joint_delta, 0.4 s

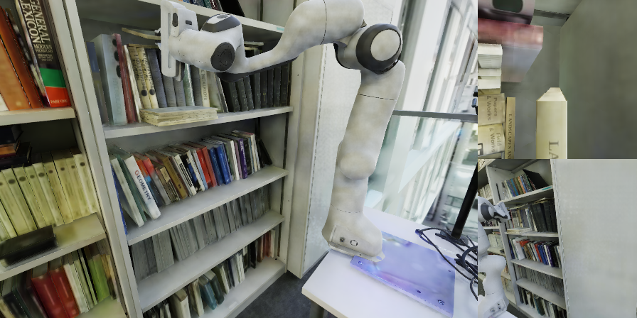R joints 20 -9 22 -105 -119 137 71, 508 400 707, 96 9 26, -26 3 96, 10. Camera -205 783 573, 66 -68 -33, -72 -69 -1

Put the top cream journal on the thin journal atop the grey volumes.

R482597482602455535513490
